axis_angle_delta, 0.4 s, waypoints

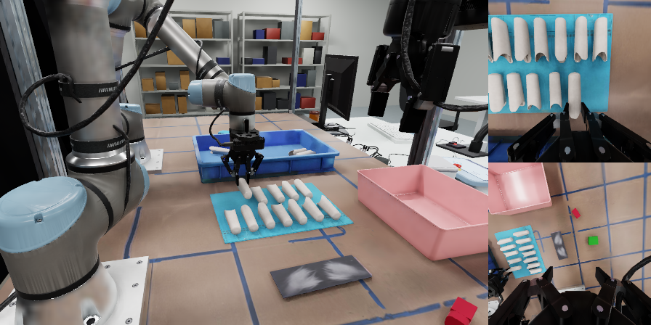R 496 -461 350, -7 1 -100, -21 -98 0, 87. L 385 -3 57, 0 -3 -100, -100 -2 0, 28. Camera 213 -791 448, 20 90 -37, 98 -22 1

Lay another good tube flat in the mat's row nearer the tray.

right position: 0.0 0.0 0.0
left position: -0.1 0.1 -2.4; rotation: -0.33 0.04 -0.94 0.8; gripper: 4.3
